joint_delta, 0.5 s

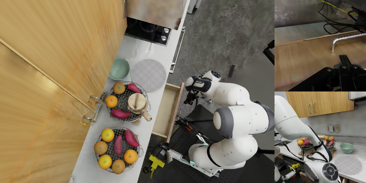R joints -49 13 1 -147 30 139 -95, 280 -230 163, 4 42 -91, -37 85 38, 1. Camera 353 220 1510, 18 -20 -96, -76 -65 0

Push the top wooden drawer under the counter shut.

R487583539535583539412499
